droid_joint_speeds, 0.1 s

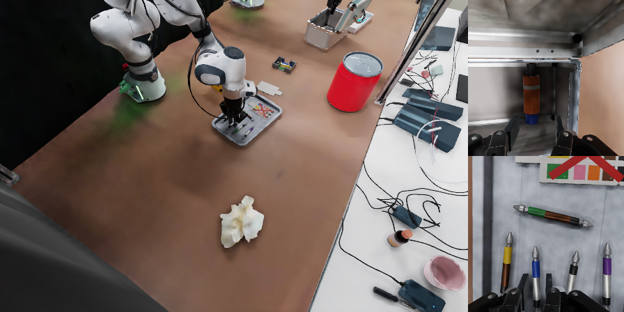R joints -26 20 26 -145 -27 160 -58, 445 -485 16, -1 0 -100, 99 -11 -1, 24. L joints -1 15 -14 -119 -13 133 7, 560 346 171, -5 -22 -97, -21 -95 23, 45. Camera 841 -1129 868, -29 48 -83, 86 52 0

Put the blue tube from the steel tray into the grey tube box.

[-0.03, -0.04, 0.03, -0.04, 0.04, 0.00, -0.04, 1.00, 0.00, 0.00, 0.00, 0.00, 0.00, 0.00, 0.00, 0.48]
